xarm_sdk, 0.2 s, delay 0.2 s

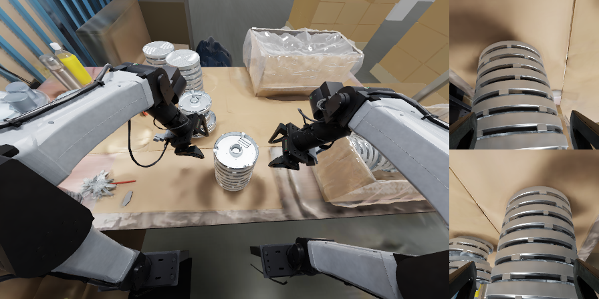R 282 -174 162, 16 48 -86, -98 21 -7, 81. L 321 46 159, -4 -50 -87, 98 -19 6, 81. Camera 52 2 548, 54 -5 -84, -6 -100 3
right.set_servo_cartesian([281.8, -173.8, 162.4, -175.3, 30.1, -99.6])
right.set_gripper_position(705)
left.set_servo_cartesian([321.0, 46.3, 159.4, 175.8, 29.8, 76.7])
left.set_gripper_position(700)

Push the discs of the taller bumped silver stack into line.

right.set_servo_cartesian([273.6, -149.4, 77.2, -173.2, 33.9, -101.3])
right.set_gripper_position(696)
left.set_servo_cartesian([303.6, 27.7, 76.5, 173.9, 33.7, 77.8])
left.set_gripper_position(694)
